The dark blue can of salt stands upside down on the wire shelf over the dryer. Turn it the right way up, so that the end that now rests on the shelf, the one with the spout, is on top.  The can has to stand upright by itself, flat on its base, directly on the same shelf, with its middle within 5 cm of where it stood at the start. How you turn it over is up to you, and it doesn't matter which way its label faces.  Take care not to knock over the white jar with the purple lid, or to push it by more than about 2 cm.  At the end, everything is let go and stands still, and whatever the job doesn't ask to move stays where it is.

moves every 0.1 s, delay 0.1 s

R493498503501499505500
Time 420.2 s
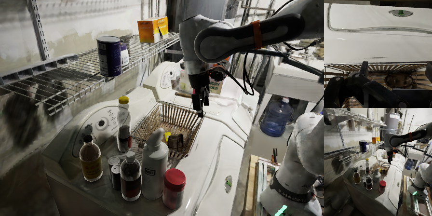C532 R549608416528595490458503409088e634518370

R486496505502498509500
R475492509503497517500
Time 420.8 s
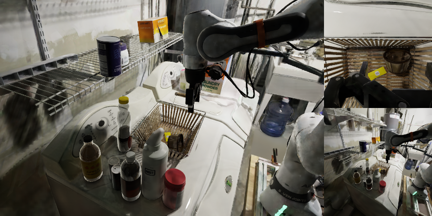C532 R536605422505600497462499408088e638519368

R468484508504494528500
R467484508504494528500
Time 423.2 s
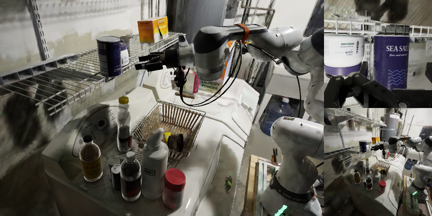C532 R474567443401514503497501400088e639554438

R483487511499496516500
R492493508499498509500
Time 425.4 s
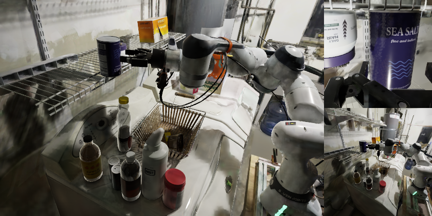C532 R461561440400497506494499400088e622568446

R474500510501505496500
R475497512501505496500
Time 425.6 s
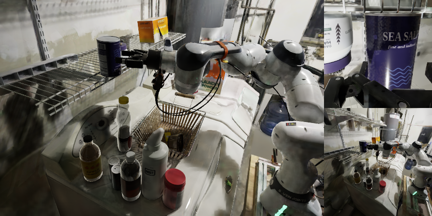C532 R457562440400498508492499400088e619563444

R482495511501504498500
R483498510500503498500
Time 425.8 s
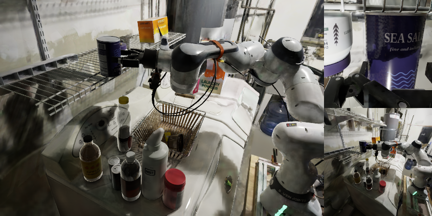C532 R455562441400499509491500400088e616561443

R485499509500502498500
R487500509
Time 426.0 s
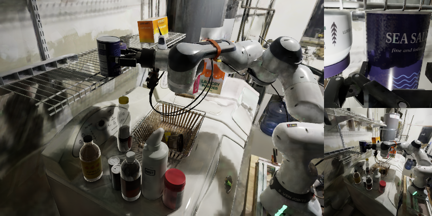C532 R453561441400499509491500400088e614561442

R487499507
R487499507e490483487
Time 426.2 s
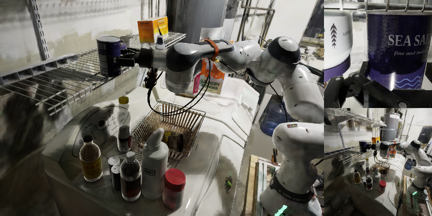C532 R452562442400499510490500400088e613561442

R487499506e490483487
R487499505
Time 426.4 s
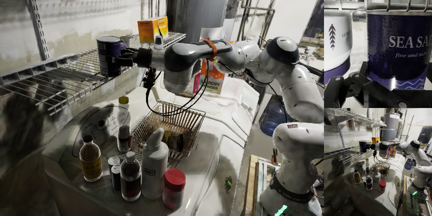C532 R450562442401498510490500400088e611561441

R488498503
R491497503
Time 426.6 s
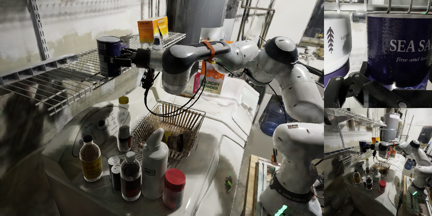C532 R448562442401498510490500401088e610561441

R493497503
R495497503
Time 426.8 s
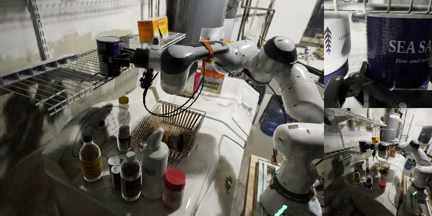C532 R448562442401498510490500401088e609561440

R496498503
R497498503
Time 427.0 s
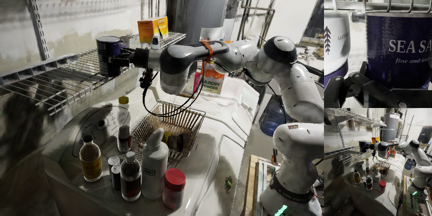C532 R447562442401498511489500401088e609560440

R497498503
R497498503
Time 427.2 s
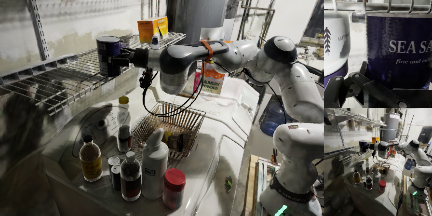C532 R447562442401499510490500401088e609560440

R498497502
R499498501
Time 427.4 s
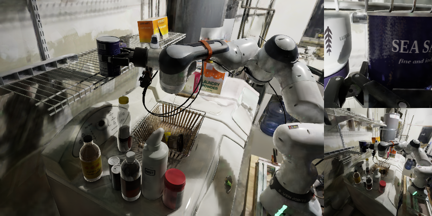C532 R447562443401500510490500401088e609558439

hold
hold
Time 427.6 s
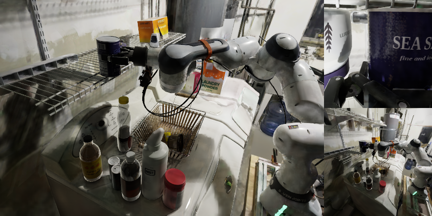C532 R447561443401500511489500401088e609556438

hold
hold
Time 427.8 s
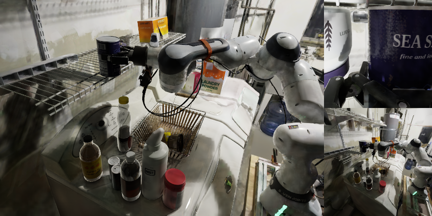C532 R447561443401501511489500401088e609556438

hold
R500501500499500500460
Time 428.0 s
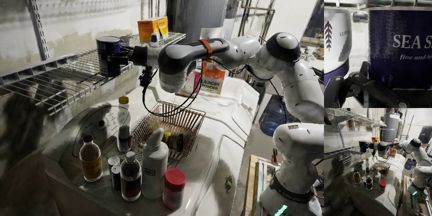C532 R446561443401501511489500401088e609556438

R501501500499500500460
R501501500499500500460
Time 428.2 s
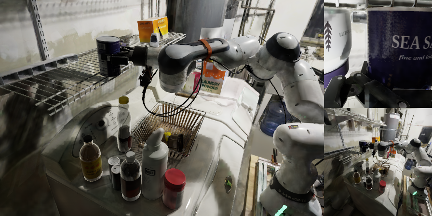C532 R446561443401501511489500401086e609556438

R501501500499500500460
R501501500499500500460
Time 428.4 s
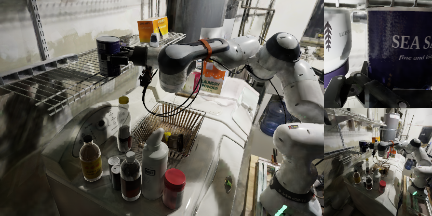C532 R446561443401501511489500401086e609556438

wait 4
R499496499
R497491497
R493484492500498500490
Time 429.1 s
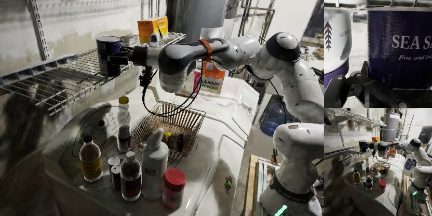C532 R446561443401501511489500401086e609556437

R488478487500496501490
R485473483501494501490
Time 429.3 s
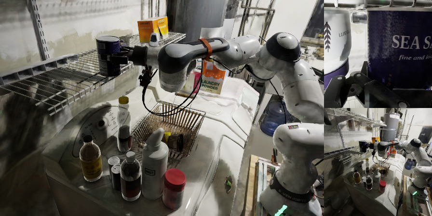C532 R446561442400502509491499400086e608556437

R483469483501494501490
R487471488502496502490
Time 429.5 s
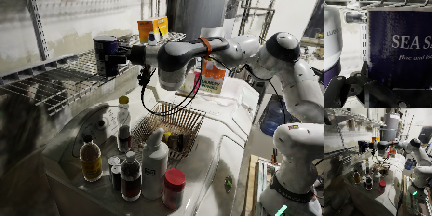C532 R444560440400502506494499400086e608556437

R491475493502498502490
R495480497
